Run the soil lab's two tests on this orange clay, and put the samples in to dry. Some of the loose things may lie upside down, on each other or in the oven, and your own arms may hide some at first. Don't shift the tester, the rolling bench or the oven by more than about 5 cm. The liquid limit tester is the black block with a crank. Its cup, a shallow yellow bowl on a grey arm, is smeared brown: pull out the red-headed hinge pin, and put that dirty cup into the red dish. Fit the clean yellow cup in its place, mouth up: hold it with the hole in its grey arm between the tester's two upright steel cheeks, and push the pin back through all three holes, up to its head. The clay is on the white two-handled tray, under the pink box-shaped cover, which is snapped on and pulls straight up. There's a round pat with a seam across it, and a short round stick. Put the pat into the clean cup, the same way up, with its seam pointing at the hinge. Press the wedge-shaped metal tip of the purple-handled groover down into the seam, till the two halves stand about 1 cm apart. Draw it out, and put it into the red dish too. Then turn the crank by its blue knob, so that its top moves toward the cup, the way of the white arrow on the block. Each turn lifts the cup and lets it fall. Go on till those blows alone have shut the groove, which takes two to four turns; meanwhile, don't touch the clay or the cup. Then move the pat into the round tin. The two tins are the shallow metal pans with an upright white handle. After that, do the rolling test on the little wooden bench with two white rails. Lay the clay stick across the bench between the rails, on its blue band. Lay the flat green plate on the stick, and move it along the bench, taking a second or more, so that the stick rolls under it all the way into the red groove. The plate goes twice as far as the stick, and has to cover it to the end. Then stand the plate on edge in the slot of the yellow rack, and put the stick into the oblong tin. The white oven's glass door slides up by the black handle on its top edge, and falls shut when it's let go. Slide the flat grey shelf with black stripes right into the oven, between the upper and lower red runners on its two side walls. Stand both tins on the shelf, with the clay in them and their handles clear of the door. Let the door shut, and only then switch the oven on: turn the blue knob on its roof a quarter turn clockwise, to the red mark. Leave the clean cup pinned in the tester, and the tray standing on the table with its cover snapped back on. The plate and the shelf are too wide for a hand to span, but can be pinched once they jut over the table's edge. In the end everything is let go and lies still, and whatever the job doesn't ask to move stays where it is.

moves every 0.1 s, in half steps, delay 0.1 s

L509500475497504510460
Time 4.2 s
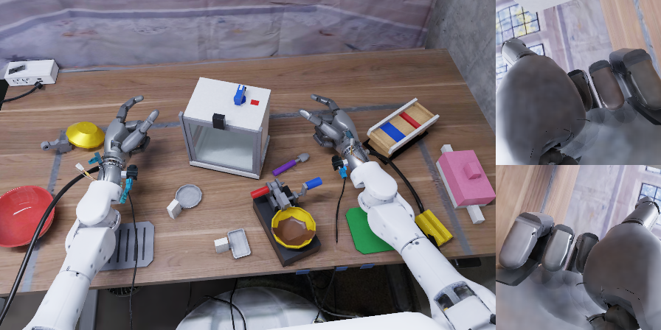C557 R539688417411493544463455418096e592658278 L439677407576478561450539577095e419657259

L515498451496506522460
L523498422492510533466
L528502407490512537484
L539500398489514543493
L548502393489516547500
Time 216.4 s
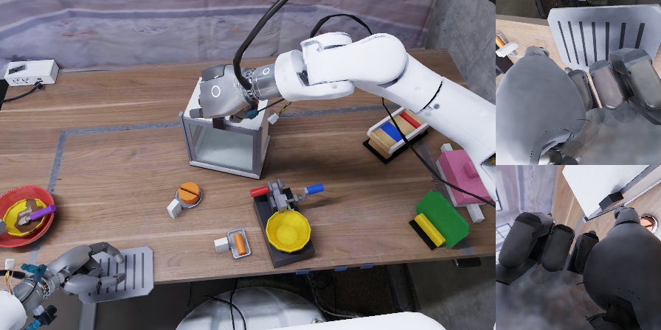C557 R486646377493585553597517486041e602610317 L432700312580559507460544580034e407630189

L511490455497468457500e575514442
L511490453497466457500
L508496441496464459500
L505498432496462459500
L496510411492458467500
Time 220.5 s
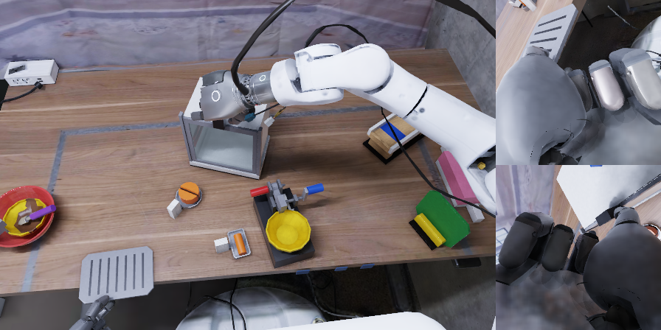C557 R485656384492584553597518486042e599613318 L422718301553501585499600499034e440646183

R498532516 L519496530
R497518508498502500460 L512496517502500498465
R498510500500502500460 L505498509502500498465
R500504498500500500479 L502500502500500498495
R500504500500500500479
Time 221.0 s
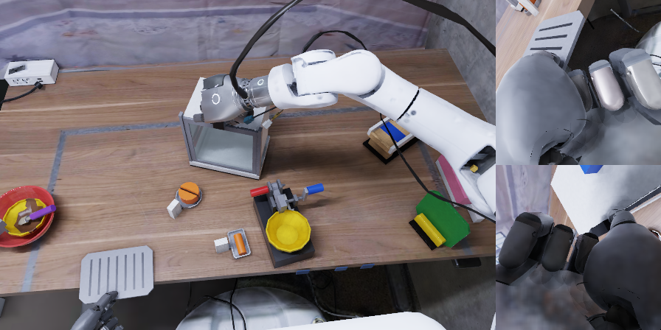C557 R485661387493584553597518485025e597615318 L425718305553500585500600500004e441649185

R498504500500500500479
hold
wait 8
R500488498 L500478500
R500470498 L500456500
R500450498 L507430509502506502499
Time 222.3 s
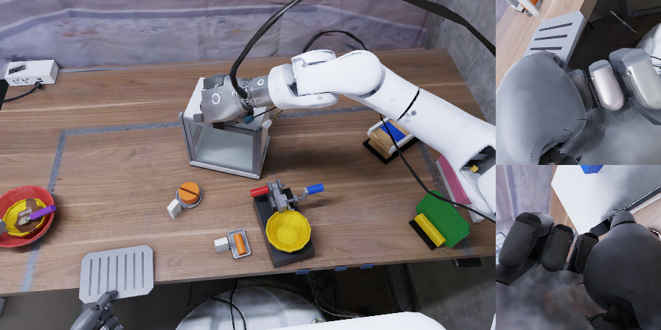C557 R485660386493585553597518485025e597614319 L425714306553500585501600500004e440649186

R500438500 L513420513502510502499
R500428500 L539426545502514502499e466506518
R498420500 L563442569502518502499e460520538
R498412502 L586456582502520502499
R498406502 L591458588502518502499
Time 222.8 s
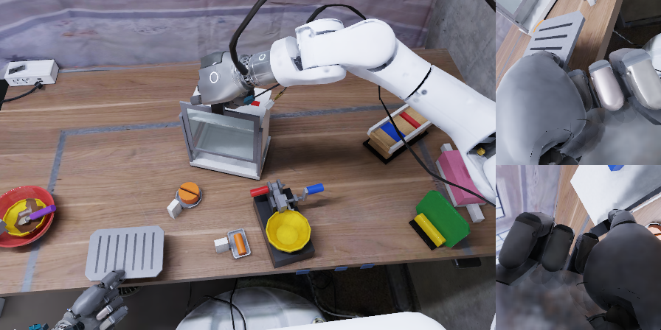C557 R485645386493585552597517484025e597608321 L434700314561501579501600499004e436651190

R498410502 L596458595504516500499e466534573
R498416502 L596458597504516498499e450522571
R498428502 L597470587502518500499
R498434502 L595474587502518502499
R498444502 L597472591502516500499e453516599
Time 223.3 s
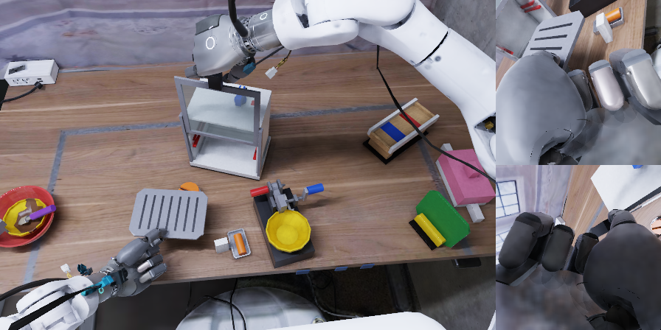C557 R485627386493585552597517485025e595599324 L456693335571501571501600498004e429659209

R498450502 L595474593504518498499e444506605
R498468502 L579502573502522502499
R498484502 L562522563502522502499
R498492502 L538524558502514502499e475496578
R498492502 L524520555500506500499e477492562
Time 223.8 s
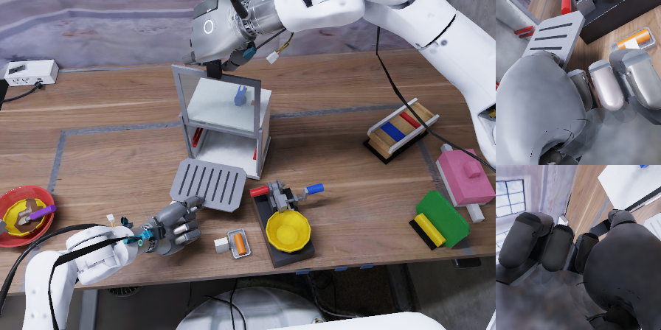C557 R485621386493585553597517485025e594595325 L475693353580499560501600499004e422661230

R498492502 L509512531
R498492502 L505504511
R498492502
R498494500
R498494500
R498496502
R498496502
R498496500
R498494500 L501498508496500504499
R498494502 L502496514491502505499
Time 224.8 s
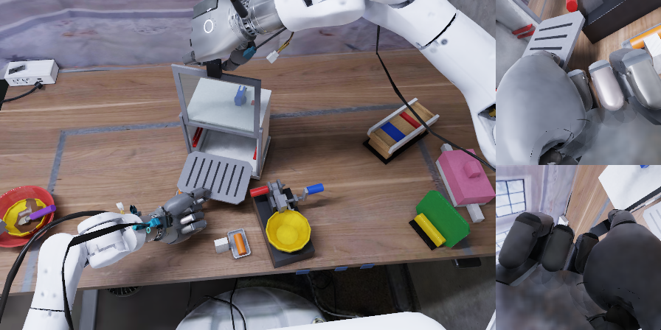C557 R485621386493585553597517485025e594595325 L477695358581501558501600498004e419660238

R498496502 L505492527494502503499
R498496500 L506494535496500504499e477484546
R498496500 L510496537e475482542
R498496502 L508500535
R498496502 L507500531
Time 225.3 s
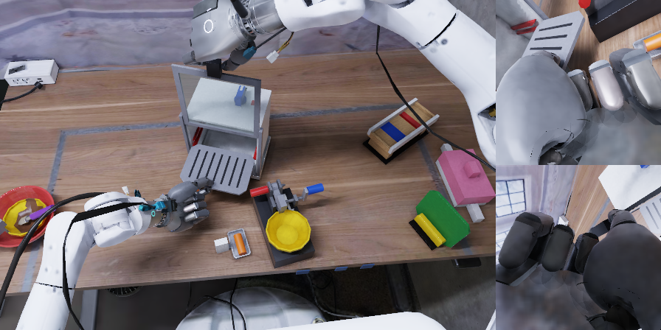C557 R485621386493585553597517485025e594595325 L479694365581505558498600493004e416658247

R498496500 L507498529
R498496500 L506498517e488490517
R498496502 L505498507e487490507
R498496502
R498496500
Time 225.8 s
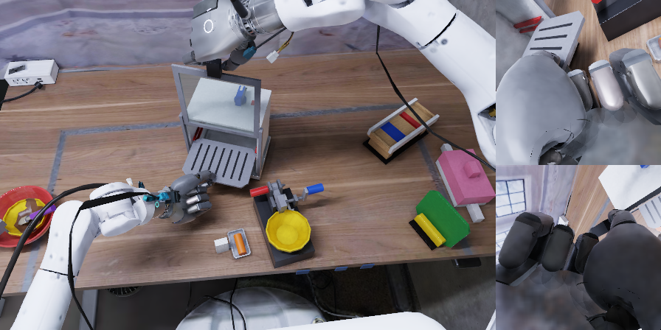C557 R485621386493585553597517485025e594595325 L479695369581506558498600493004e415657252

R498496500
R498496502
R498496502
R498496500
R498496500 L504500517
R498496502 L508500533
R498496502 L511500545
R498496500 L515498548e501486548
R498496500 L517498548e499484548
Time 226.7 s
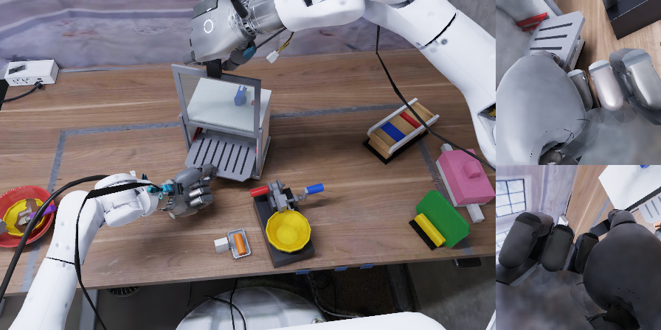C557 R485621386493585553597517485025e594595325 L481695375581506558498600493004e416656257

R498496502 L513500548
R498496502 L511498547
R498496500 L513498550
R498496500 L513498546
R498496502 L514498542
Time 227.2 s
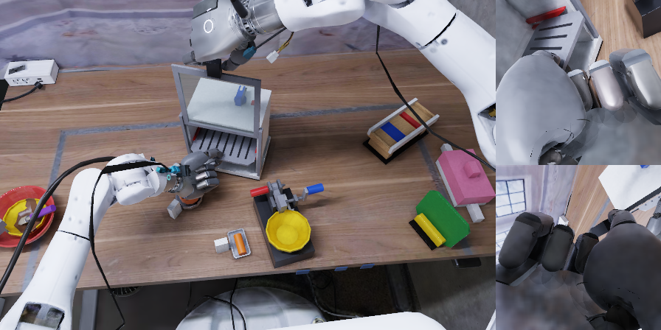C557 R485621386493585553597517485025e594595325 L484695386581506558498600493004e418653268

R498496502 L512498534
R498496500 L509498527e501486528
R498496500 L507498513e496488516
R498496502 L502500504
R498496502
